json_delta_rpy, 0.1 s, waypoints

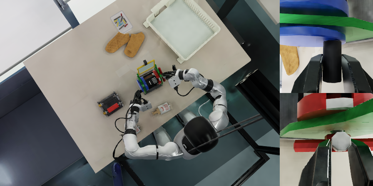R 345 -70 112, 49 59 -64, 82 -7 57, 13. L 350 99 73, 64 -64 -43, -52 5 -85, 17. Camera 188 191 1474, 11 -7 -99, -55 -84 0

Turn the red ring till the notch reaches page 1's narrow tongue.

{"right": {"position": {"x": 2.5, "y": 1.9, "z": 4.2}, "rotation": {"roll": 1.6, "pitch": 7.2, "yaw": 0.1}, "grip": 0.00}, "left": {"position": {"x": -2.8, "y": 0.9, "z": -4.7}, "rotation": {"roll": 0.9, "pitch": 1.5, "yaw": 0.2}, "grip": 0.14}}
